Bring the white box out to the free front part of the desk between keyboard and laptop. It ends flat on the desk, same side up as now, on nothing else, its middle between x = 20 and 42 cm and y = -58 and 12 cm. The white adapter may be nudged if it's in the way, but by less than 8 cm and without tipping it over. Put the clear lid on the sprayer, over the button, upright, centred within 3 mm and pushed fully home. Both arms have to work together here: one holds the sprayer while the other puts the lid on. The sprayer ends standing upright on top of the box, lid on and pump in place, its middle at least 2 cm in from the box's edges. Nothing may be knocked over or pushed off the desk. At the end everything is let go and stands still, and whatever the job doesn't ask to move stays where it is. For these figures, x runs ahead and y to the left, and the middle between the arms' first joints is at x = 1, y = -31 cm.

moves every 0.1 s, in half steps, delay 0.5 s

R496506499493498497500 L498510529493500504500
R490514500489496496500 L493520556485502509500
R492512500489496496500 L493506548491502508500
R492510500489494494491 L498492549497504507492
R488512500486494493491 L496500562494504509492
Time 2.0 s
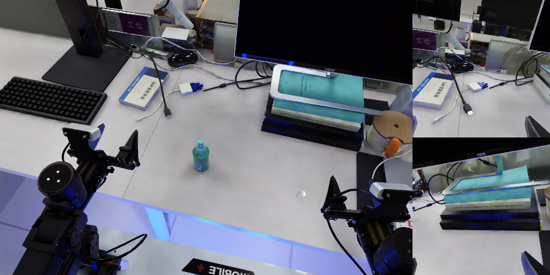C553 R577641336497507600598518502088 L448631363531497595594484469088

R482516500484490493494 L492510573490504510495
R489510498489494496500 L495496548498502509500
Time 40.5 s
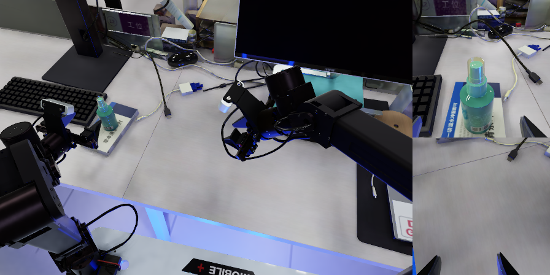C553 R510633359437570534548501588047 L417649386532522592594499467080

hold
hold
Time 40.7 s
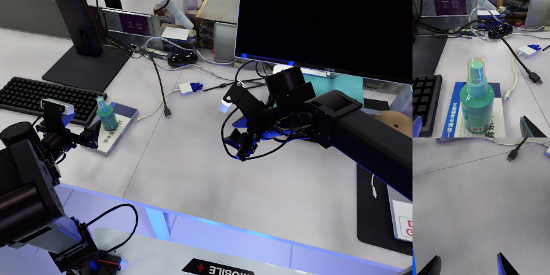C553 R510633359437570534548501588047 L417649386532522592594500467080

hold
hold
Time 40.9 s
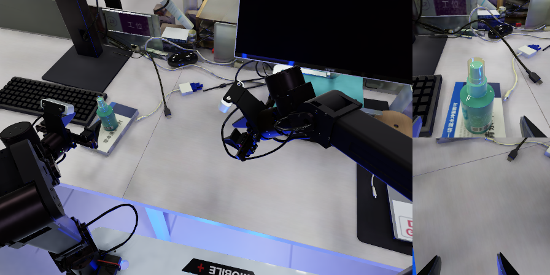C553 R510633359437570534548501588047 L417649386532522592594500467080

hold
hold
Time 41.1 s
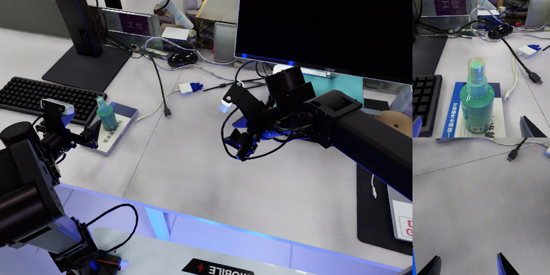C553 R510633359437570534548501588047 L417649386532522592594500467080

done
